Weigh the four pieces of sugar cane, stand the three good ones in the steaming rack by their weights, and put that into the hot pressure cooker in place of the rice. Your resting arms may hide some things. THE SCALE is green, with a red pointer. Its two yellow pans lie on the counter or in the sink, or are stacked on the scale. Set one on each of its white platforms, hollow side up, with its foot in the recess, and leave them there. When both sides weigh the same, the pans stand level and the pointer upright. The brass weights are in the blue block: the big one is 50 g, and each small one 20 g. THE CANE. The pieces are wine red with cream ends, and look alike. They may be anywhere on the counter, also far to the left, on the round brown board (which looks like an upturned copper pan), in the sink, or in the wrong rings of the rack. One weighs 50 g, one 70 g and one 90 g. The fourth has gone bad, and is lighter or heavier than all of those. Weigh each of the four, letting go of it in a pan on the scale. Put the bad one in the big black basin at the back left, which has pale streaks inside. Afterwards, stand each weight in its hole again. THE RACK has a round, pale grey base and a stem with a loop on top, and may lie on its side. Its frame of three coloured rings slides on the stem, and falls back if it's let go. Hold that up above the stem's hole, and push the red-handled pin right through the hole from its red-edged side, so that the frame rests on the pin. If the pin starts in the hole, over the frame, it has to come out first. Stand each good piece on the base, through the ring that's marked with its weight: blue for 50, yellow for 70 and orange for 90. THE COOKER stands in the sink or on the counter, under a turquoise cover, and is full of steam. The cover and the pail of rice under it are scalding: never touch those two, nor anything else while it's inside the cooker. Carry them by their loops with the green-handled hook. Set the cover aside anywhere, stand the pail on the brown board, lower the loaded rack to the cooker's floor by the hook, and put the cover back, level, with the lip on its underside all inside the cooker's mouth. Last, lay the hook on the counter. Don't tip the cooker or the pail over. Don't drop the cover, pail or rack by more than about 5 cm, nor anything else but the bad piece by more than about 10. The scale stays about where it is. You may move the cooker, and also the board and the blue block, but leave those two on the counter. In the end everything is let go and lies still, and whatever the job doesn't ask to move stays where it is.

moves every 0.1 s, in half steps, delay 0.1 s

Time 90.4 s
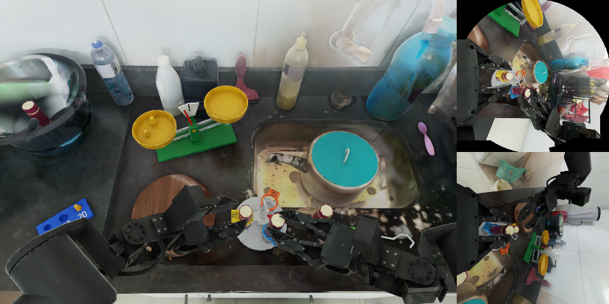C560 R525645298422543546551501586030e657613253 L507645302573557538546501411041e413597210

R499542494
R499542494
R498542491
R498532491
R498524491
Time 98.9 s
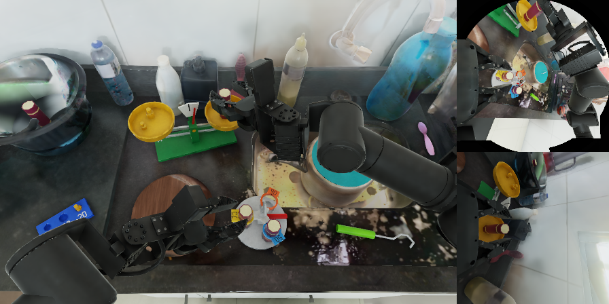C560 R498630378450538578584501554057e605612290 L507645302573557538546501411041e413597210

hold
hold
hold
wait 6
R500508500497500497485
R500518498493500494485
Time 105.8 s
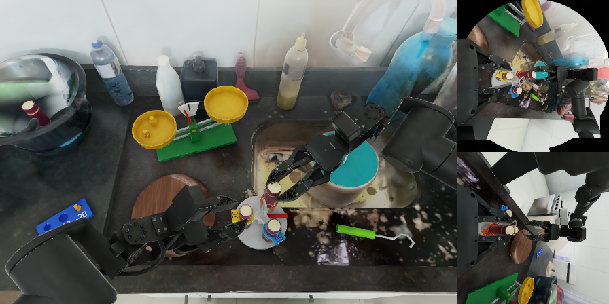C560 R524644313423543453446496584031e634610280 L507645302573557538546501411041e413597210

R500538498
R500540498
R500538498
R500536498
R498526500
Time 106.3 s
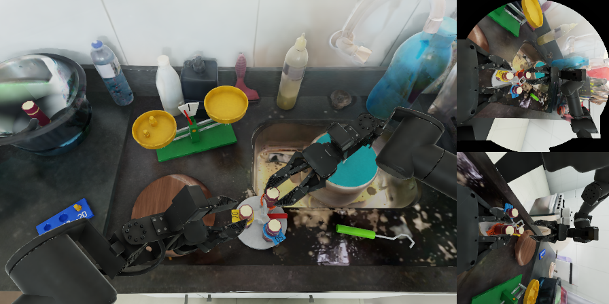C560 R524652313423544453446496584031e633613280 L507645302573557538546501411041e413597210

R498520500
R499512498
R500510498
R500504498500500500514
R500502498500500500512
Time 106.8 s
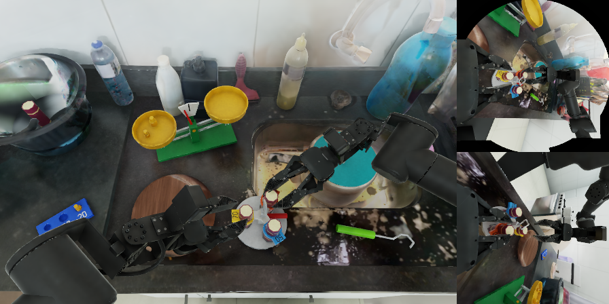C560 R524656313423544453447497584031e632614279 L507645302573557538546501411041e413597210

R500500498500500500510
hold
hold
hold
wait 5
R505492503 L485498513498490501483
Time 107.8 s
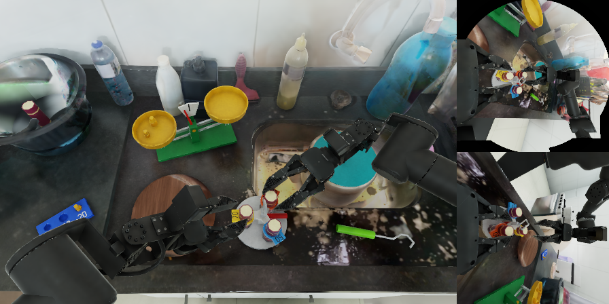C560 R524656313423544453447497584041e632614279 L507645302573557538546501411041e413597210

R511482507 L471496526498482501483
R521460515 L443486556495464503488
R529446523 L417482579491448504495
R525454523 L401474596490438506500
R517466516 L396474601488434505500
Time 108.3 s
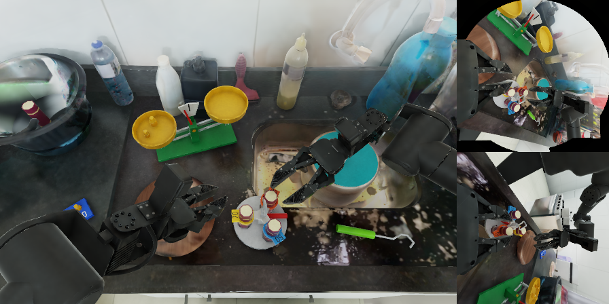C560 R529650316423544453446497584041e634611279 L494644315556562555572496431026e412596212

R507482506 L394474600488434507500
R501492504 L394478600488432507500
R500496502 L394480598488434507500
R500496502 L393484594486434507500
R500496500 L399486589486438507500
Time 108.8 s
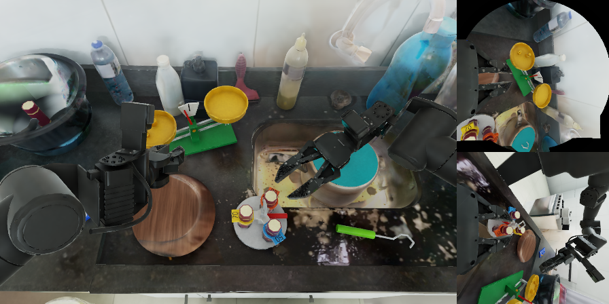C560 R530647317423544453447497585041e636610280 L466637340512571569599496487025e411578230

R500496502 L404490584486442507500
R500496502 L430494559490458506500
L456494539495476503500
L479502518498490501500
L492500508
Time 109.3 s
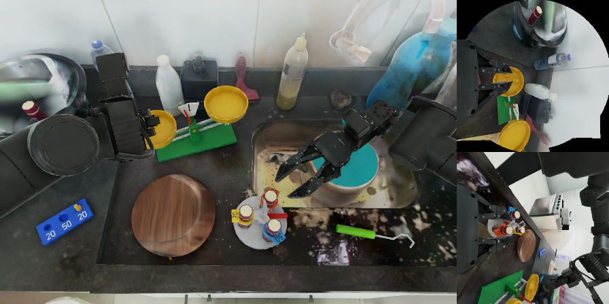C560 R530647317423544453447497585041e636610280 L449635356484577562597500525025e417562247

hold
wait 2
L496512501
L493522504
L493544504
L492562506
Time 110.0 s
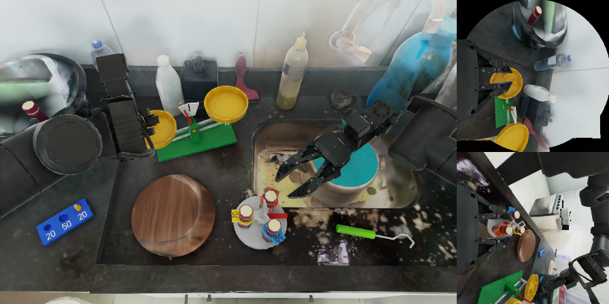C560 R530646317423544453447497584041e635610280 L448637358483576563597500526025e417563248

L495554503
L496538499
L498516500500498500475
L499508498498498500475
L500504498498500500485
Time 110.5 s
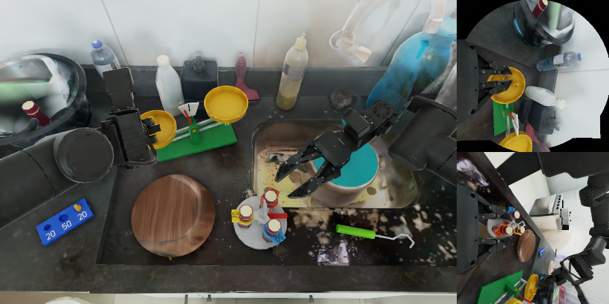C560 R530646317423544453447497584041e635610280 L447646359483576562596500527013e418564251

L500504498500502500492
L500504498500500500492
L501504496498500500492
L501504496
L500504498
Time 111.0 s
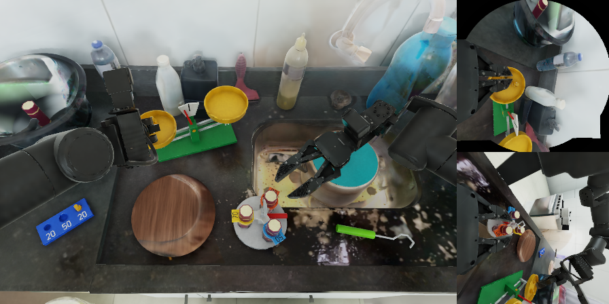C560 R530646317423544453447497584041e635610280 L447646359483576562596500527009e418564251

hold
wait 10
L500484498
L500464498
L492432498504498501492
L486406497506496499492
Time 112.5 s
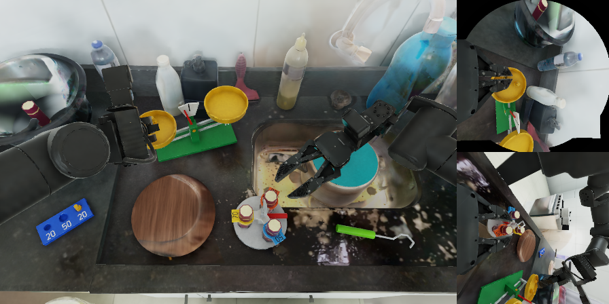C560 R530646317423544453447497584041e635610280 L447643357483578560597501526009e417565249

L462440470508488500492
L435478445511480505492
L417520418509474504492
L410530411510472502492
L407538406510472502492
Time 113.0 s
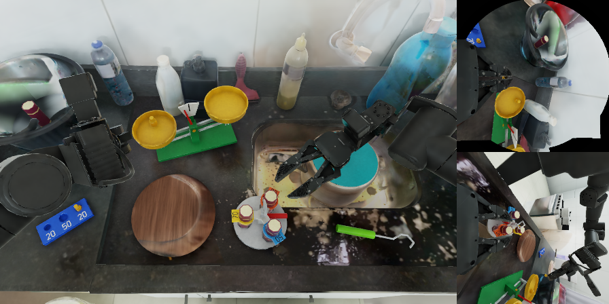C560 R530646317423544453447497584041e635610280 L431637343470573561591503541009e412577231

L407534408512472503492
L407532408512470503492
L403534405512468503492e544580391
L400536402509468504492
L398538402509470506492
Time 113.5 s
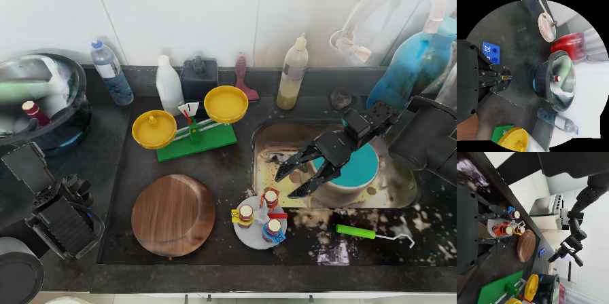C560 R530646317423544453447497584041e635610280 L406647319451566557577501564009e418606202

L413538416507474504492
L429540427505478503492
L456540461503486503492
L482544481502494500492
L497526497
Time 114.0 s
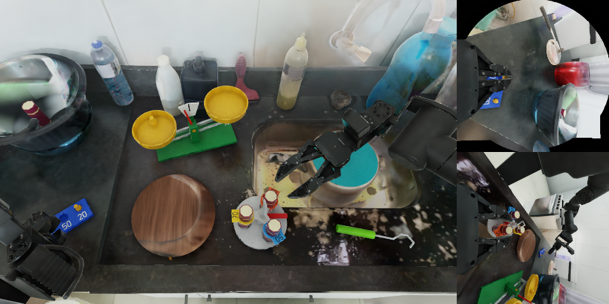C560 R530646317423544453447497584041e635610280 L389657303440562551565500576009e428614186

L497508497
L494496501
L494496501
L494496501
L496496501
L496496499
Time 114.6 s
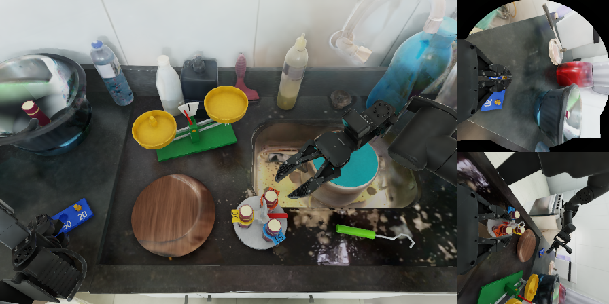C560 R530646317423544453447497584041e635610280 L389660302440562551565500576009e429615186

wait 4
L502506499
L503512497
L505516497
L503514497
L503512497
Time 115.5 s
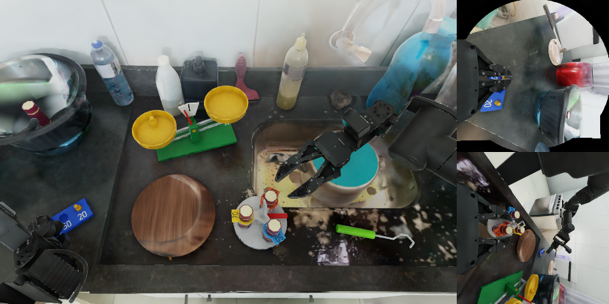C560 R530646317423544453447497584041e635610280 L389661302440561551565500576009e429615185

L505510495
L505508497497500497492
L505508497495500495492
L500504500490500489492
L498506501485500484492
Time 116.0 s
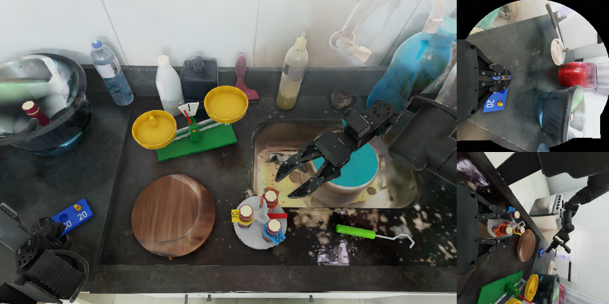C560 R530646317423544453447497584041e635610280 L390663301441564549564500577009e429615186

L495504505485500484492
L495504505485500484492
L497504505490502489492
L497502503495502495492
L498502501
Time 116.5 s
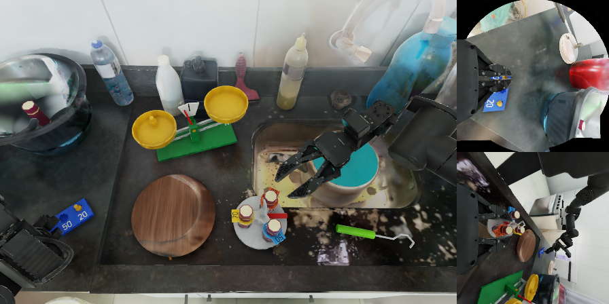C560 R530646317423544453447497584041e635610280 L389664302450576542565500576009e423611192

hold
hold
hold
L500502500498500500515
L500502500498500500515
L500502500500500500512
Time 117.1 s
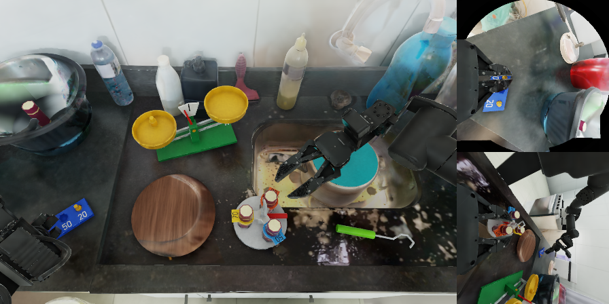C560 R530646317423544453447497584041e635610280 L388664302451577541565500576014e422610193

L502500500500500500505
hold
hold
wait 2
L500482500
L500466500
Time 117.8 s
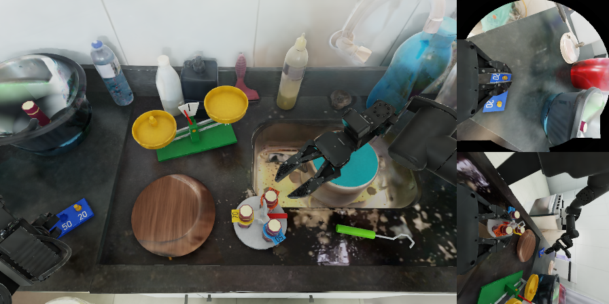C560 R530646317423544453447497584041e635610280 L389664302451577541565500576022e422610194

L509444514502504500500
L523434526500508500500
L550444557501516502512
L574460586501522502512
L593472594500526500509
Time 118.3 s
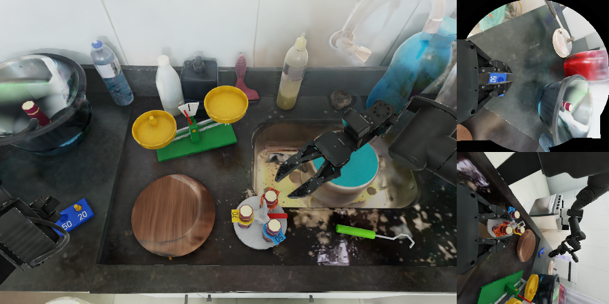C560 R530646317423544453447497584041e635610280 L396652310455577545570500571028e418605200

L592470596500528502500
L592472596500528502500
L590474596500528502500
L589474593500528502500
L587474593500526502500
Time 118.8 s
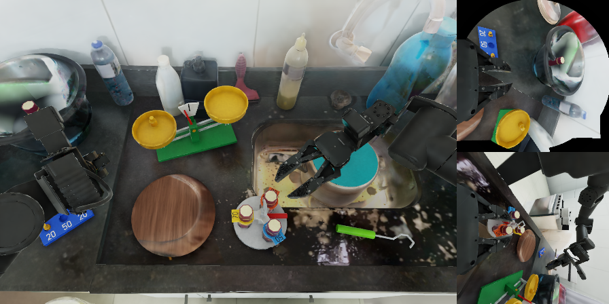C560 R530646317423544453447497584041e635610280 L421644335468577555586499551034e411587223

L585474592500526502500
L585478592499526504500
L580480587499524504500
L577478584500524502500e544454584
L553484560500516500500e532478557
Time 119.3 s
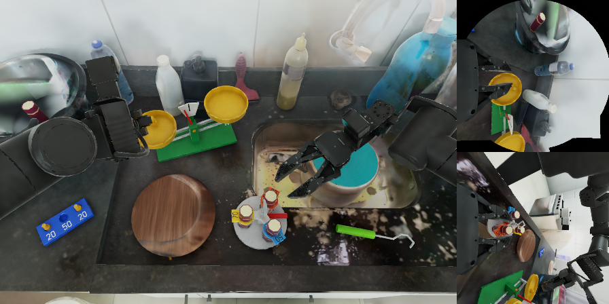C560 R530646317423544453447497584041e635610280 L445637359481577561596500530034e417563248

L534492537500510500500
L515500516
L505500505
hold
hold
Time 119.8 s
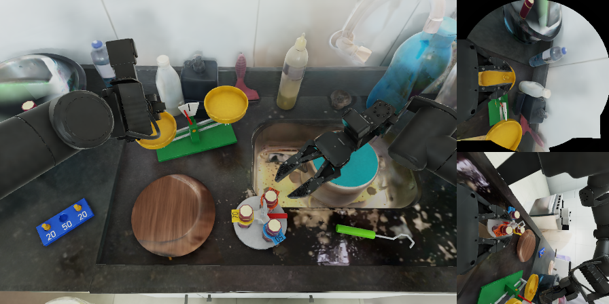C560 R530646317423544453447497584041e635610280 L451636366485576563597500523034e421560256

hold
L499514504
L497524505
L496546507
L494562509
L495554505
L495536503
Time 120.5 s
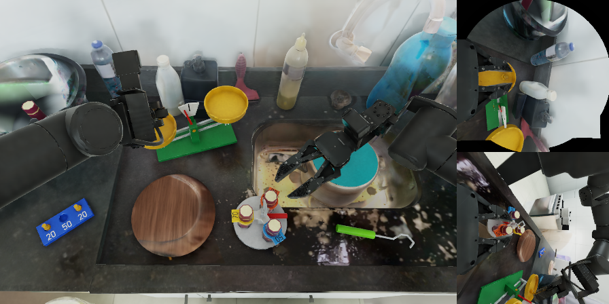C560 R530646317423544453447497584041e635610280 L450644368485576563597500523034e422562259

L497516503500500500476
L498508500500500500476
L498502500500500500482
L498502500500500502492
L498502500500500502492
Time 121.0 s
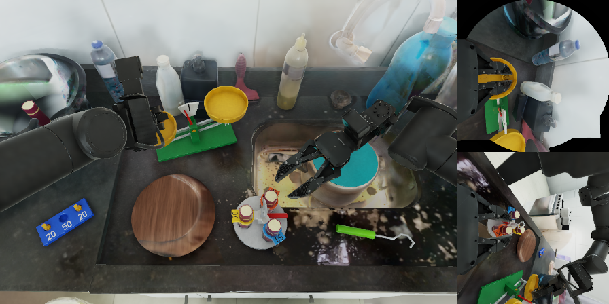C560 R530646317423544453447497584041e635610280 L450647368485577563597500523019e423563260

L498502500500500500492
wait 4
L498486500
L498470500
L498436500
L498410500
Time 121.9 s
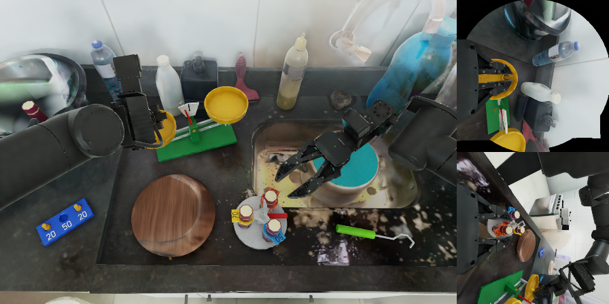C560 R530646317423544453447497584041e635610280 L449645367485577561597500523019e422563258

L478418478506504499490
L459444455508508500490
L437478427508510500490
L430494415511512498490
L425508408511512496490
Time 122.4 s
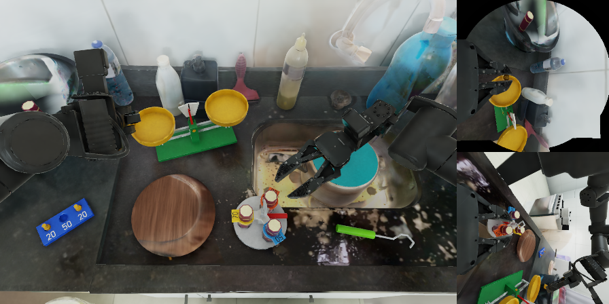C560 R530646317423544453447497584041e635610280 L438633355488574566599501517019e414569240

L427510409513512497490
L426514412513510497490
L425516416515510499490
L423526416513510499490
L424536412511510498490
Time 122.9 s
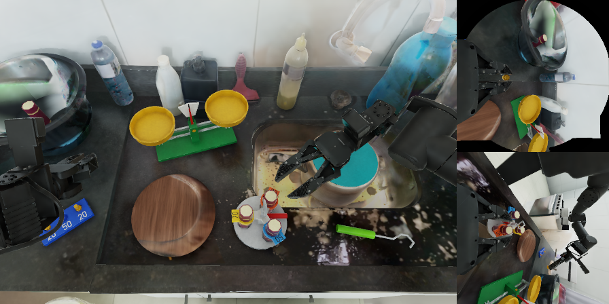C560 R530646317423544453447497584041e635610280 L418640331497568573600500505019e415603208

L423546410510508500490
L425554410508508502490
L440562424506508501490
L449566438504504501490
L473558465
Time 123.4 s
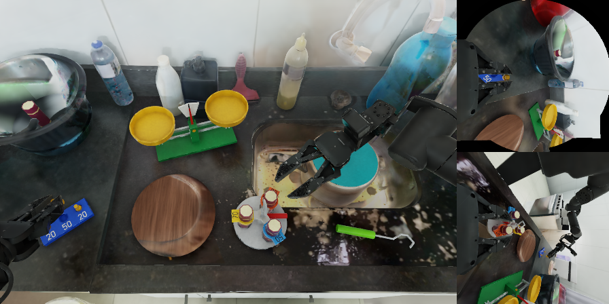C560 R530646317423544453447497584041e635610280 L400653311503561579600501496019e427611185

L491546486
L502520500
L500506500
hold
L500496502
